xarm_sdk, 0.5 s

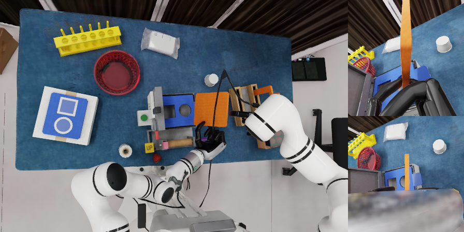R 402 -124 271, 43 42 -80, -4 -88 -48, 38, tips -12 95 122, -29 126 147, -26 72 85, -38 80 64, -56 81 57. L 384 -65 158, 87 21 -45, -3 -88 -48, 8, tips 19 99 104, 47 114 133, 41 79 83, 54 82 67, 68 86 54. Camera 348 258 949, 6 -25 -97, 0 -97 25
right.set_servo_cartesian([402.5, -123.9, 270.9, -149.4, -21.1, -14.4])
right.set_gripper_position(330)
right.move_thumb(-11.8, 94.5, 122.5)
right.move_index(-28.7, 125.6, 146.7)
right.move_middle(-25.9, 71.6, 85.4)
right.move_ring(-37.6, 79.9, 64.4)
right.move_little(-55.8, 81.0, 57.0)
left.set_servo_cartesian([383.7, -64.7, 157.6, -133.6, -49.0, -40.4])
left.set_gripper_position(69)
left.move_thumb(19.5, 98.9, 104.0)
left.move_index(46.6, 113.8, 133.2)
left.move_middle(40.5, 79.1, 83.0)
left.move_ring(53.7, 81.6, 66.8)
left.move_little(68.0, 85.5, 54.2)

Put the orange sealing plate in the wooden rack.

right.set_servo_cartesian([411.9, -116.6, 253.2, -149.7, -20.2, -13.4])
right.set_gripper_position(329)
left.set_servo_cartesian([383.6, -64.7, 157.5, -133.5, -49.0, -40.6])
left.set_gripper_position(0)
left.move_thumb(19.6, 98.9, 104.2)
left.move_index(46.5, 113.7, 133.1)
